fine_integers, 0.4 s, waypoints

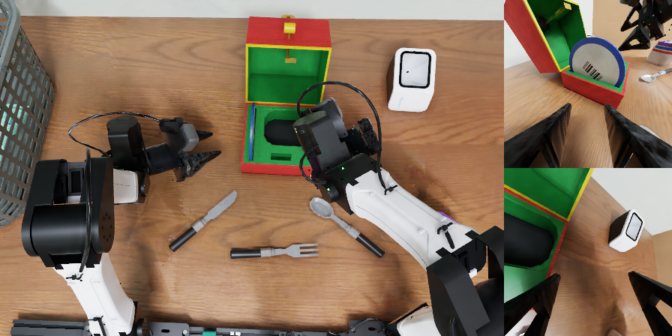R 384 -154 113, 68 -31 -67, 16 -82 55, 90. L 389 121 66, 39 -88 -26, -91 -41 2, 45. Camera 27 26 893, 35 1 -94, 0 -100 -1
38408,-15418,11304,24492,4877,9040,8980,38924,12090,6640,17432,-11117,13258,4513

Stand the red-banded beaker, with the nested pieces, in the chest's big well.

34871,-25843,12332,25771,9574,4926,9066,38683,11593,6632,17048,-11531,13301,4550
